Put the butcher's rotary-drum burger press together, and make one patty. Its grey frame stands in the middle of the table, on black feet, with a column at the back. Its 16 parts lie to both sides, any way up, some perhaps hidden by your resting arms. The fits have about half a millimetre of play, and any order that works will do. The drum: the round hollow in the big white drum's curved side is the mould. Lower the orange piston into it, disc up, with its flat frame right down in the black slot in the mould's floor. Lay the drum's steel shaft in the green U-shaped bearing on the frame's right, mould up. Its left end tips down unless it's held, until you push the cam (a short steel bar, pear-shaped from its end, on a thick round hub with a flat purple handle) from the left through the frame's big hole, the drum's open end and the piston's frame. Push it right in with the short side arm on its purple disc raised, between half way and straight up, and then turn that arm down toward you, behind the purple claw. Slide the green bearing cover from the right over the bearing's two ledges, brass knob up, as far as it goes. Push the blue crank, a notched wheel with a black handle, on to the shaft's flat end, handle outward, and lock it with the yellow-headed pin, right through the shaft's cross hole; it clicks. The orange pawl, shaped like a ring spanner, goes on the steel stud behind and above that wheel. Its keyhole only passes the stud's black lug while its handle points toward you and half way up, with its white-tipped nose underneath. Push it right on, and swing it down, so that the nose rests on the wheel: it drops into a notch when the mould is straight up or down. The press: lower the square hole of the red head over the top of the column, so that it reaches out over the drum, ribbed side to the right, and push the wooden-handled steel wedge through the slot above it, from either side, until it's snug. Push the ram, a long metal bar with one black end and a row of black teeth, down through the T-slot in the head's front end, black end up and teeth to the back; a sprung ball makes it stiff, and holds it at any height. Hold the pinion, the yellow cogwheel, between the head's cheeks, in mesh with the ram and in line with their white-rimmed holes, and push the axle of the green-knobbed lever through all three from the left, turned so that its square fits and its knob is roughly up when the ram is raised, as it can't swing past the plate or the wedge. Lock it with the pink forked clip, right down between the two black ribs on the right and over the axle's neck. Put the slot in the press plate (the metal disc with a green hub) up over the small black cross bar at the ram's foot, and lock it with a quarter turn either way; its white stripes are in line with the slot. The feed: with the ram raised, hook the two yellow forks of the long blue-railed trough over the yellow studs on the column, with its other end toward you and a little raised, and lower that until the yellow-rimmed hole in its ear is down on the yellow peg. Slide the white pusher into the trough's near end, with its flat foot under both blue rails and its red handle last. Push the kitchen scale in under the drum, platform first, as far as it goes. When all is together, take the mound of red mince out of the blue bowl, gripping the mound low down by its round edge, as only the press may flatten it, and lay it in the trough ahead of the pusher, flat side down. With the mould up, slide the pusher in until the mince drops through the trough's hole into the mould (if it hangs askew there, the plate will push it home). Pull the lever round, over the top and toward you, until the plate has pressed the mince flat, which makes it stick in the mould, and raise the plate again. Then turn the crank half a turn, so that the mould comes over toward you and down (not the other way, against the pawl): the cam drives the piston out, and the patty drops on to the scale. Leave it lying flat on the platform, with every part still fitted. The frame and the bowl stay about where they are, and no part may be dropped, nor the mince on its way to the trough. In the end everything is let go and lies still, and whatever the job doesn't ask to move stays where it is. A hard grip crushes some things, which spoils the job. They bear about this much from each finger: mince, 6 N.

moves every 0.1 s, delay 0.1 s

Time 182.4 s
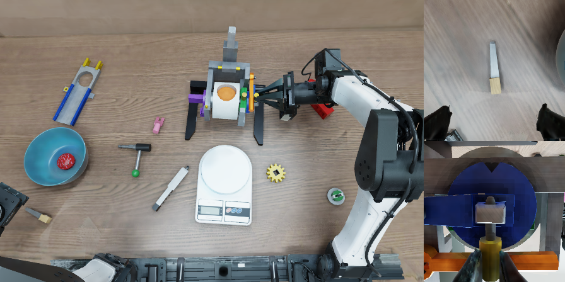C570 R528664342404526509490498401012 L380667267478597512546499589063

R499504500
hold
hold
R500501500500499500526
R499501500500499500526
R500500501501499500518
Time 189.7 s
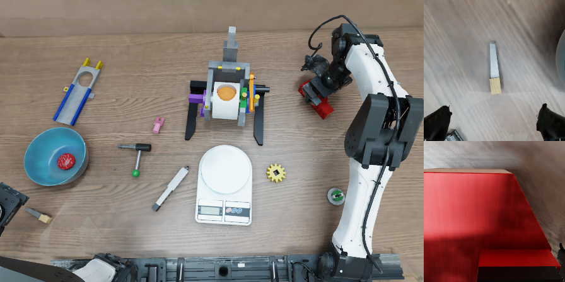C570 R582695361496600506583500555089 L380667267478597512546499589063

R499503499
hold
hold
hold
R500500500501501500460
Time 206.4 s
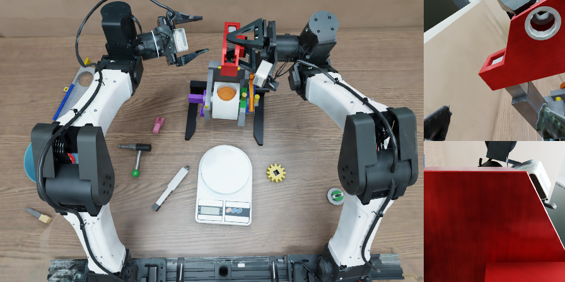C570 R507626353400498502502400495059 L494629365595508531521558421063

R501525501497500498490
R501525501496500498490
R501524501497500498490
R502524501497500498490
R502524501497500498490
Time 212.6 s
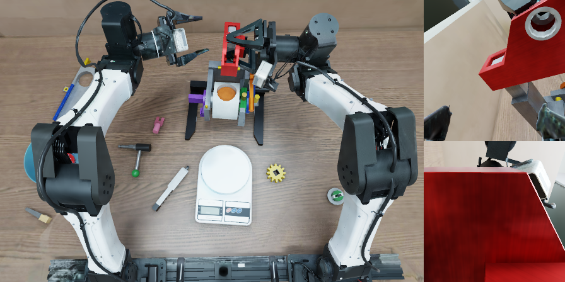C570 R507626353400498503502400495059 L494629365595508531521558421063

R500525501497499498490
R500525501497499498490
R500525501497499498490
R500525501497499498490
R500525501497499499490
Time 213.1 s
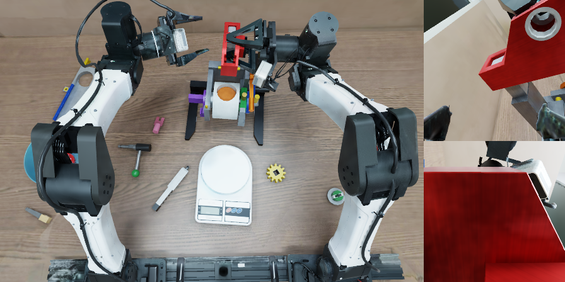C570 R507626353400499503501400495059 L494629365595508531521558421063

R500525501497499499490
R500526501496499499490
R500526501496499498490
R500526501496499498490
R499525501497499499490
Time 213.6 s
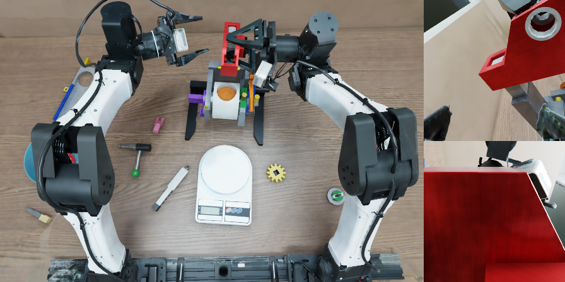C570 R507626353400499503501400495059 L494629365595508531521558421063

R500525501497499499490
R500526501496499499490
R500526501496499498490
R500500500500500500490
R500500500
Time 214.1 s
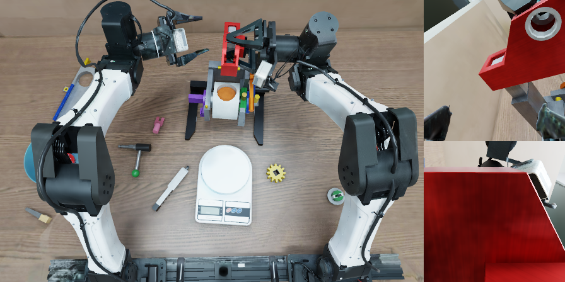C570 R507626353400499503501400495059 L494629365595508531521558421063

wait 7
R500502501497500500490
R500502501496499499490
R499502501494499499490
R499501501493499499490
R500502501494500499490
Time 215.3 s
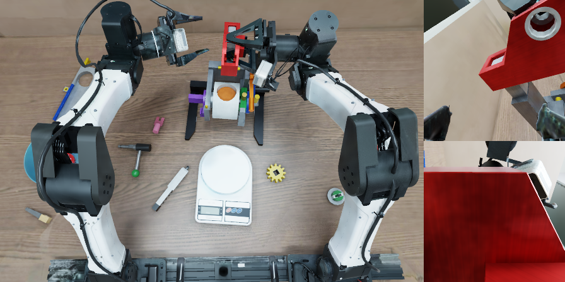C570 R507626353400499502501400496059 L494629365595508531521558421063

R500503501494500499490
R500505501495500499490
R500506501494500500490
R500507501493500500490
R500509501492500500490
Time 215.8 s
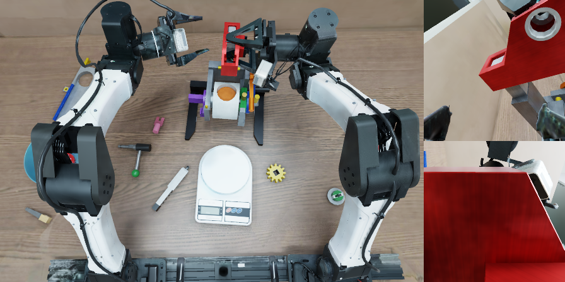C570 R507626353400500502500400496059 L494629365595508531521558421063

R500510501492500500490
R500511501492500500490
R499512501493500500490
R499514501494500500490
R500515501494500500490
R500517501494500499490
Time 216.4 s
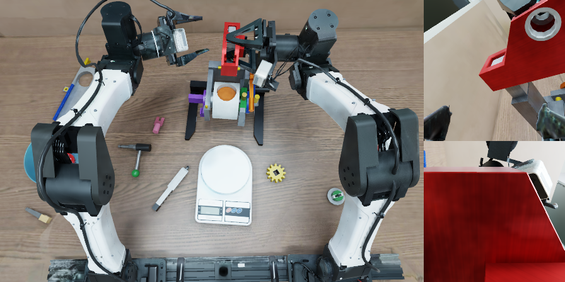C570 R507626353400499502501400496059 L494629365595508531521558421063

R500518501492500499490
R500518501492500499490
R500518501492500499490
R500519501492500500490
R500521501493500499490
R500523502493500499490
R500523501494499499490
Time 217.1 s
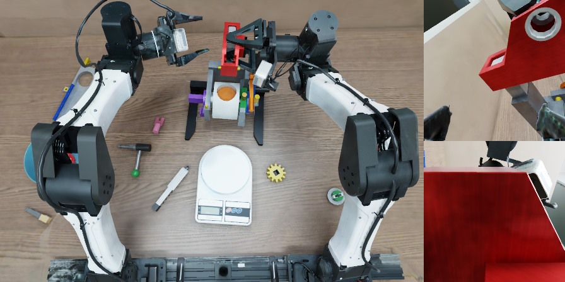C570 R507626353400499503501400496059 L494629365595508531521558421063

R500525501495499499490
R500526501494500499490
R499526501494500499490
R500526501495500499490
R500526501496500499490
R500527501496500499490
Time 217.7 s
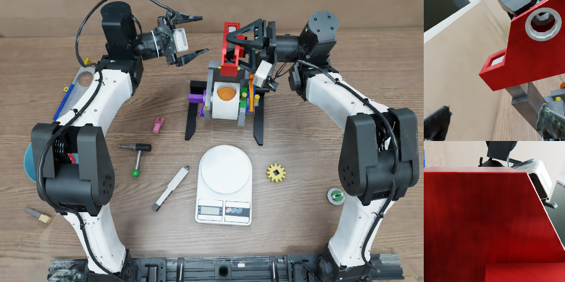C570 R507626353400499503501400496059 L494629365595508531521558421063

R499527501496499498490
R499527501496499498490
R500526501497499498490
R500526501497499499490
R500526501497499499490
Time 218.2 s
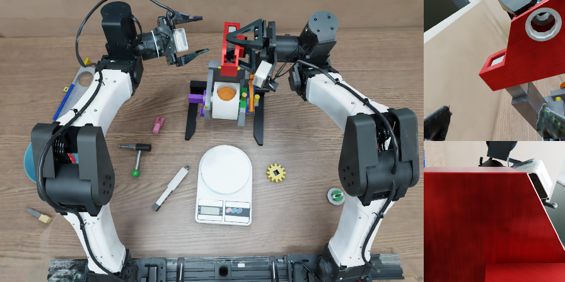C570 R507626353400499503501400496059 L494629365595508531521558421063

R500527501496499498490
R499527501496499498490
R499526501497499499490
R500526501497499499490
R500527501496499498490
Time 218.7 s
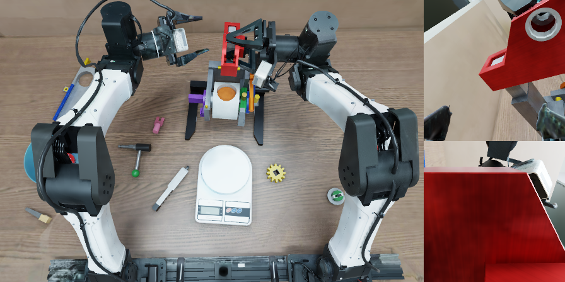C570 R507626353400499503501400496059 L494629365595508531521558421063

R500527501496499498490
R499526501497499499490
R499526501497499499490
R500527501496499498490
R500500500500500500490
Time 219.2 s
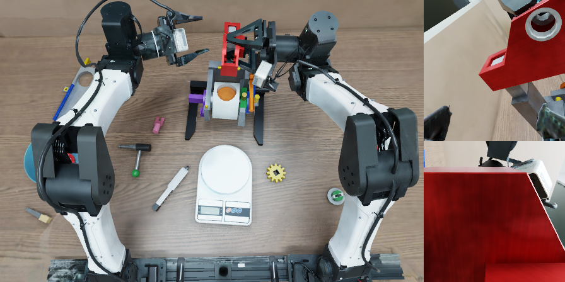C570 R507626353400499503501400496059 L494629365595508531521558421063

R500500500
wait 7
R500501500499500500490
R500499500
R500498500498500499490
R500497500
R500496500498500499490
R500495500
R500494500497500500490
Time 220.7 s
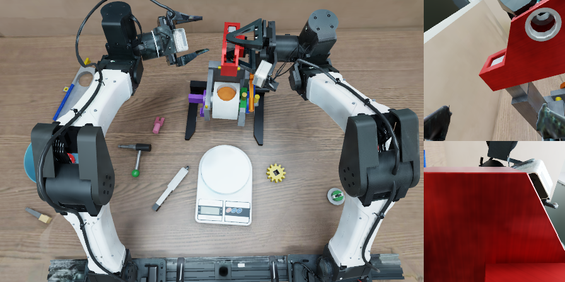C570 R507626353400500503500400496059 L494629365595508531521558421063

R500493501496500500490
R500493501496500500490
R500492501496500500490
R500493501496500500490
R500493501496500500490
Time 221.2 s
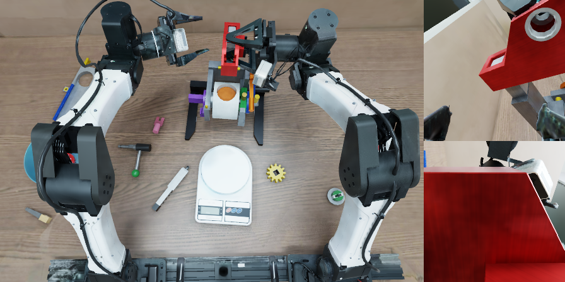C570 R507626353400500503500400496059 L494629365595508531521558421063

R500493501496500500490
R500493501496500500490
R500490500
R500488500
R500488500
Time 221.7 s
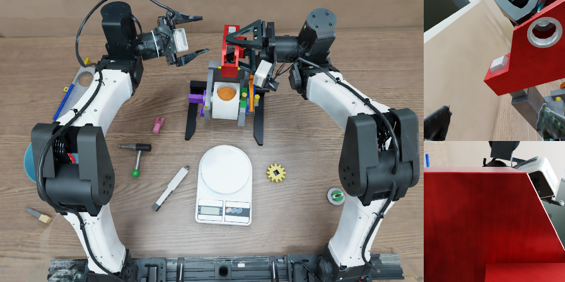C570 R507628353400501502499400501059 L494629365595508531521558421063

R500488500
R500488500
R500489500
R500489500
R500489500
R500489500
R500491500502501501490
R501493500503501501490
R501495500
R501497499502501501490
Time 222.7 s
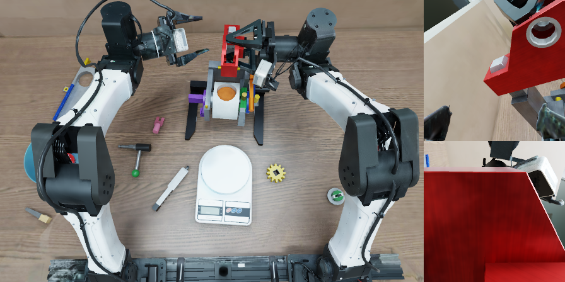C570 R507628353400501502500400501059 L494629365595508531521558421063

R500497499501501501490
R500498499500501501490
R500499499
R501500500501501501490
R501502499502501501490
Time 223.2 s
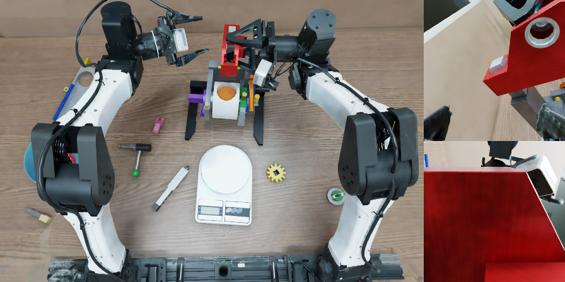C570 R507628353400500502500400502059 L494629365595508531521558421063

R501504499503501500490
R500506498
R500508498
R501508499502501500490
R501509499
R501510499
R500510499
R500511499
R500511499503501500490
R501511499503501500490
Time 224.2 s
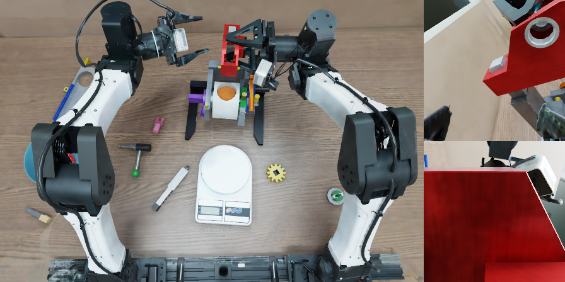C570 R507628353400500502500400502059 L494629365595508531521558421063

R501511499503501500490
R501511500503502500490
R500511500
R500511500
R500510500
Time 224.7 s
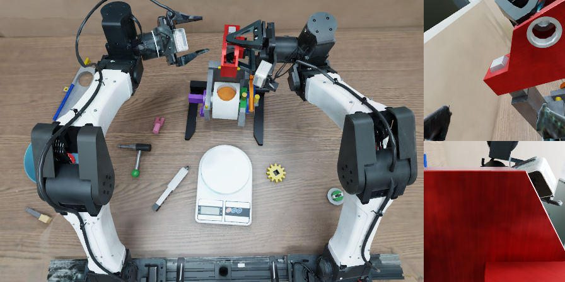C570 R507628353400499502501400499059 L494629365595508531521558421063

R500509500
R501509500
R500509500
R500508500
R500508500
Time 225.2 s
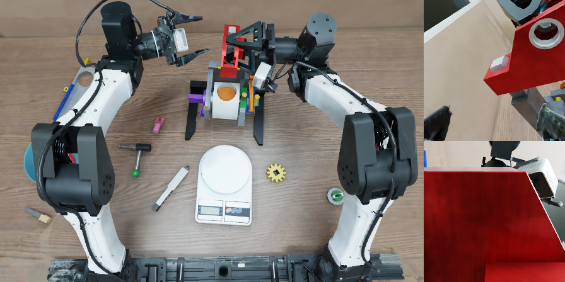C570 R507628353400499503501400498059 L494629365595508531521558421063

R500508500
R500508500
R500507500
R500507500
R500507500
R500507500
R500507500
R500507500
R500507500
R500504500
R500501500
R500498500
R500495500
R500495500499499500530
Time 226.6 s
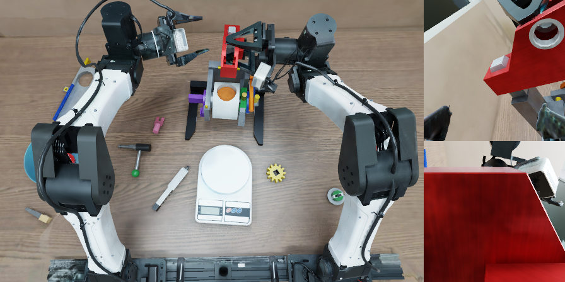C570 R507628353400499504501400498059 L494629365595508531521558421063

R500495500500499500530
R500495500499498500523
R500494497500497500500
R500494496499496500500
R500494496499496500500
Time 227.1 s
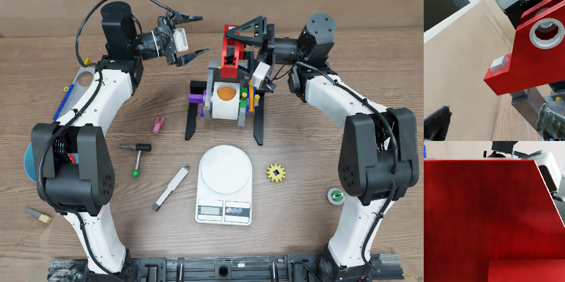C570 R507629354400499506501400498088 L494629365595508531521558421063

R500495496500496500500
R500495496500496500500
R500494497500497500500
R500494499
R500495500
R500497501
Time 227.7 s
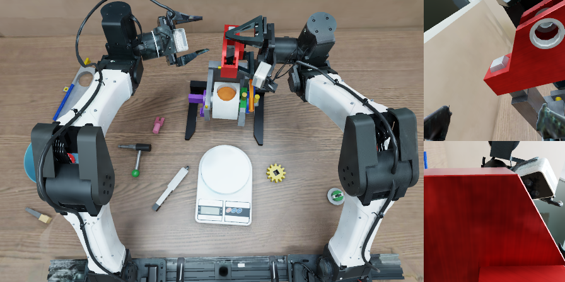C570 R507627353400499503501400499088 L494629365595508531521558421063

hold
hold
hold
hold
R509501499500499500500
R518501498499499500500
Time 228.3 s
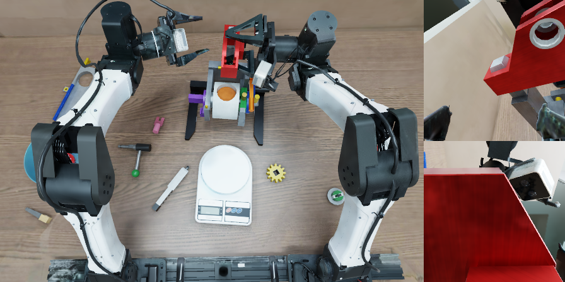C570 R507627353400499502501400497088 L494629365595508531521558421063

R524503497497499499500
R524507496495499499500
R523506494495499499500
R522506494494499500500
R522505501488501500500
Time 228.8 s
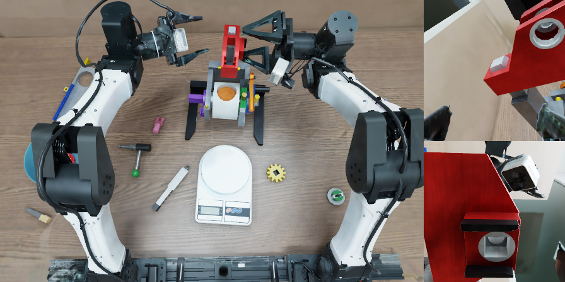C570 R518624353400499503501400492088 L494629365595508531521558421063

R523505509479503500500
R520502519471506501500
R518493525469508502500
R514488526468509502460
R511487527468510502460
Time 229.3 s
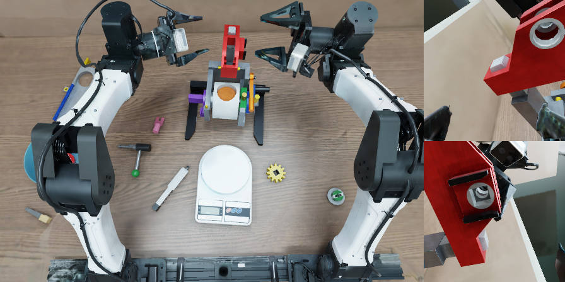C570 R526623360400501510502405532067 L494629365595508531521558421063

R508488522472510502460
R506489519476510501460
R504494515478509501463
R502494512482508500483
R500495509483507500500
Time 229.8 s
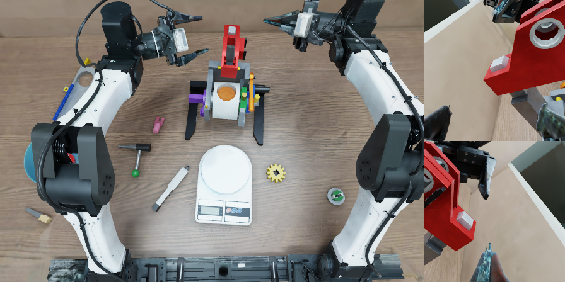C570 R528619366402505518508424564000 L494629365595508531521558421063

R499496508485507500500
R498497506486506500500
R497497505486506501500
R497497504487505501500
R497497503486505501500
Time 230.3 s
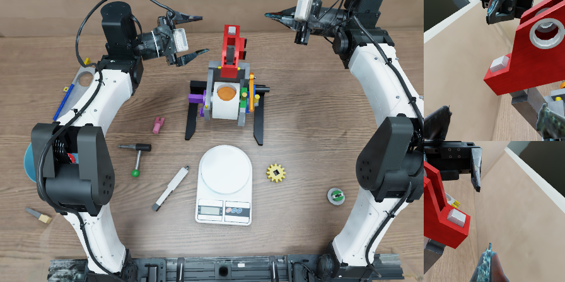C570 R529619369403509524514440579000 L494629365595508531521558421063

R497496502487505500500
R497495502488505500500
R496495501493504500500
R495495500497502500500
R495496498
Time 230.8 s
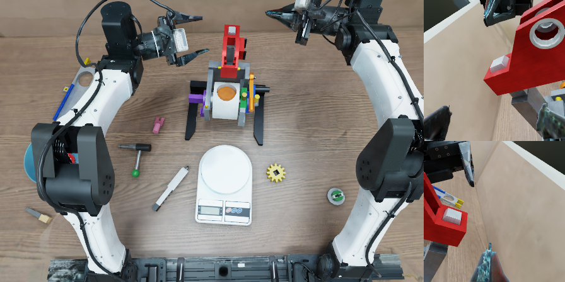C570 R530619370405512528518450585000 L494629365595508531521558421063

R495495497
R495495497
R495495497
R495495497
R496495497
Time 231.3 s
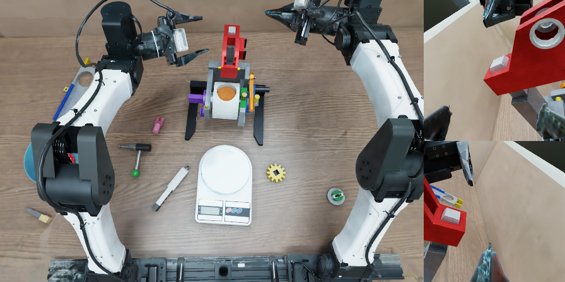C570 R529619370405512528518451585000 L494629365595508531521558421063

R498495497
R499495498
R500495498
R500495498
R500495498
R500495498
R500495498
R500497498
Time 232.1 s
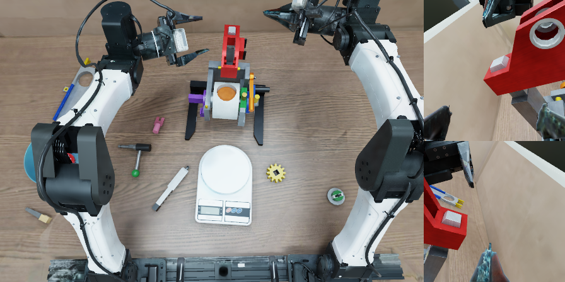C570 R528618369405512528518451585000 L494629365595508531521558421063

hold
hold
hold
R500502500
R500502500
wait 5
R499502500495501500500
R498502500491503500500
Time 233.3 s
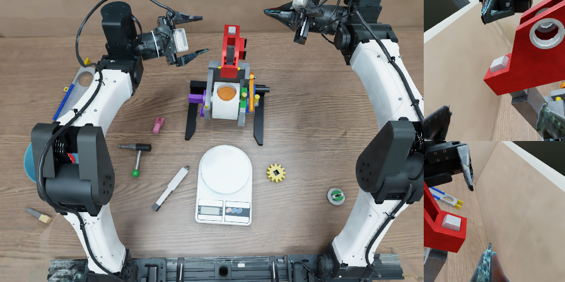C570 R528618369405513528518452586000 L494629365595508531521558421063

R497500501489504500500
R497496502489505501500
R498492502489505501500
R498491502489505501500
R497490502489506500500
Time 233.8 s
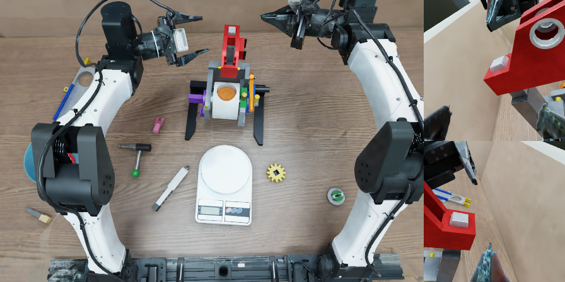C570 R527621369406517529523469592000 L494629365595508531521558421063

R496489501490506500500
R495489501490506500500
R496489501490506501500
R496490501491505501500
R496492501491505501500
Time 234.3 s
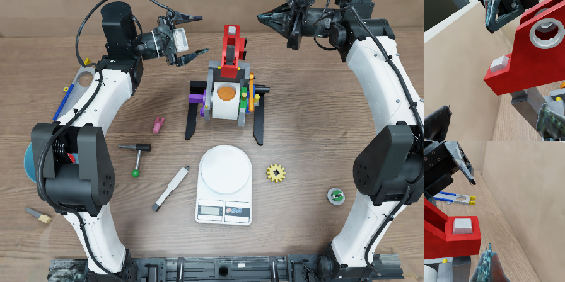C570 R525621368408523531529486595000 L494629365595508531521558421063

R495492502493505500500
R495492502493505500500
R494491502495504500500
R494492502496504500500
R493493503497503500500
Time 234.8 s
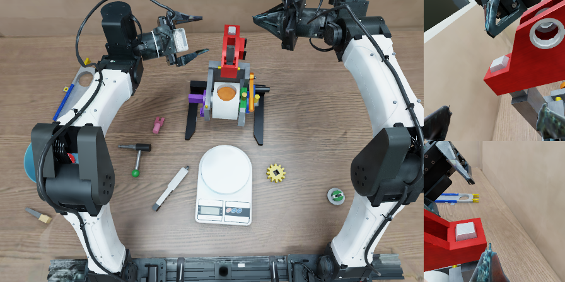C570 R522622368409526532533496594000 L494629365595508531521558421063

R491494503498503500500
R491495504
R491497505
R491498506
R491501507
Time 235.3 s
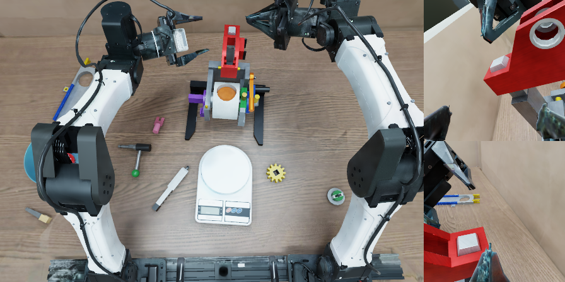C570 R518621369410527533534498594000 L494629365595508531521558421063

R494501507
R495504507
R495505508
R494506508
R493508508500500500500
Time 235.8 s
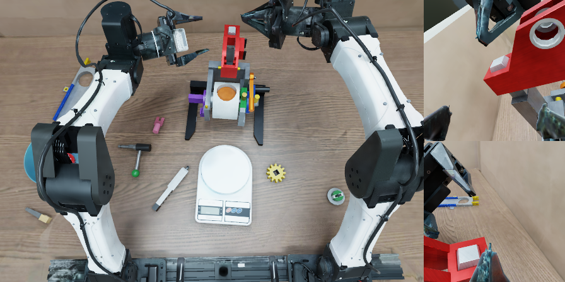C570 R516621369410527534534497594000 L494629365595508531521558421063

R492509509
R494510509
R496510510
R498511510
R499511510
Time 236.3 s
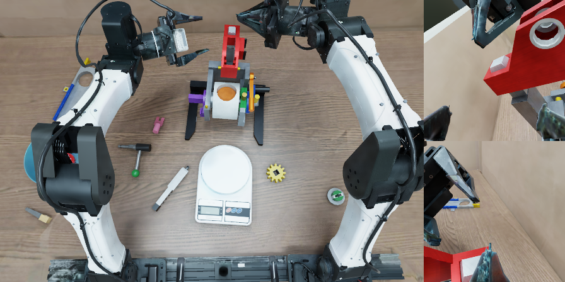C570 R514620369409526534534496594000 L494629365595508531521558421063

R499512510
R499512510
R499513508
R500511505
R500506503
